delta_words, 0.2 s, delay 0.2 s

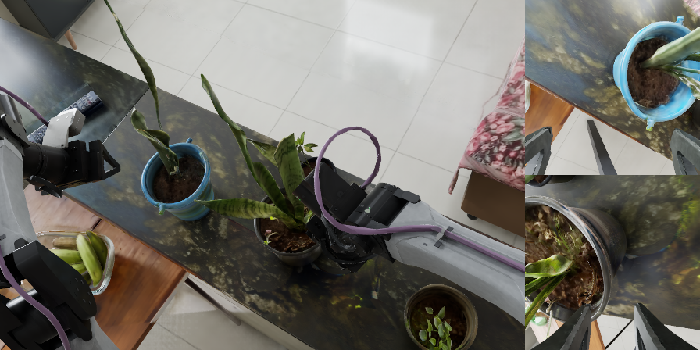R -27 799 334, -28 92 29, 65 40 -64, 28. L -426 720 458, 26 90 35, 96 -27 -1, 79. Camera 947, -15 85 50, 98 17 0

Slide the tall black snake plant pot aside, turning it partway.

R left 5 up 1 away 5 tipaway 1 cw 1 open 1 L tipaway 0 open 1
